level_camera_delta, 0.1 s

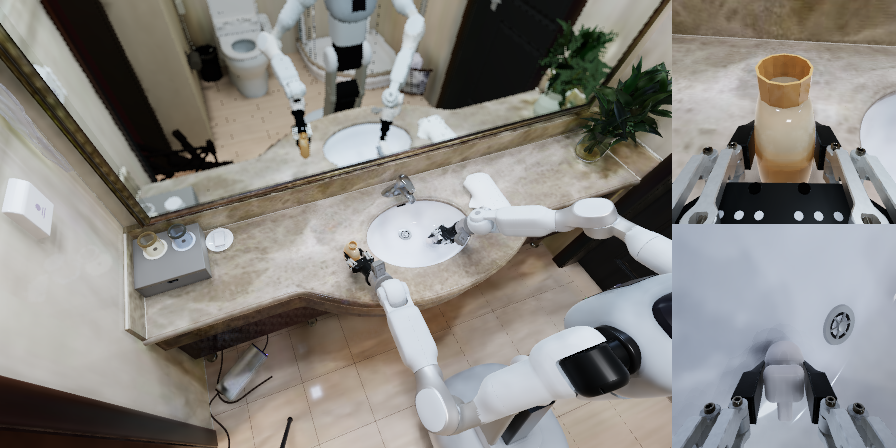R 452 1328 812, -38 88 27, -73 -47 51, 36. L 67 1163 658, -43 42 80, 88 1 47, 47. Camera 1217, 1 83 56, 100 -1 0

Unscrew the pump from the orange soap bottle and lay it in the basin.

R499501500500500500464 L503501501500501499456
